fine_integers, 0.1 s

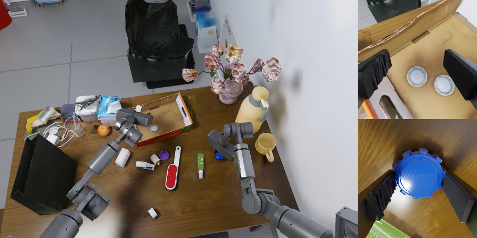R 547 -226 19, 1 -1 -100, -76 -65 0, 52. L 788 167 119, 62 -26 -74, -38 -92 0, 59. Camera 18 10 1381, 49 -2 -87, -8 -100 -2
54669,-22627,1910,28530,-13053,168,5189,78800,16706,11906,27510,-5424,10610,5948

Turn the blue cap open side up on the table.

54657,-22635,2272,28513,-13058,178,4186,78446,16513,11961,27319,-5408,10589,6006
